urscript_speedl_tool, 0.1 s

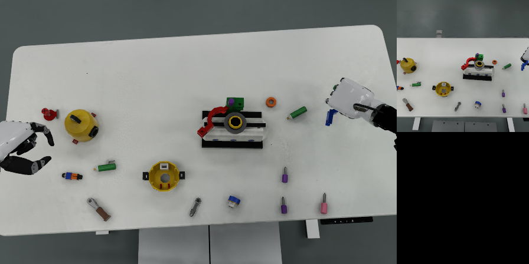R 379 897 347, 0 100 0, -71 0 71, 10, tips -41 132 185, -46 165 204, -49 122 151, -69 128 142, -89 134 133. L -320 740 190, 65 76 -1, 11 -9 99, 22, tips 37 99 198, 41 158 210, 44 111 155, 65 115 148, 87 119 142. Camera 959, 0 95 30, 100 0 0

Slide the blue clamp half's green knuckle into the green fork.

speedl(in_tool([0.046, 0.028, -0.015, -0.02, 0.03, -0.22]), a=5) # right
rq_move(255) # right
set_thumb([0.000, 0.000, 0.000]) # right
set_index([0.000, 0.000, 0.000]) # right
set_middle([0.000, 0.000, 0.000]) # right
set_ring([0.000, 0.000, 0.000]) # right
set_little([0.000, 0.000, 0.000]) # right
speedl(in_tool([0.000, 0.000, 0.000, 0.00, 0.00, 0.00]), a=5) # left
rq_move(193) # left
set_thumb([0.000, 0.000, 0.000]) # left
set_index([0.000, 0.000, 0.000]) # left
set_middle([0.000, 0.000, 0.000]) # left
set_ring([0.000, 0.000, 0.000]) # left
set_little([0.000, 0.000, 0.000]) # left
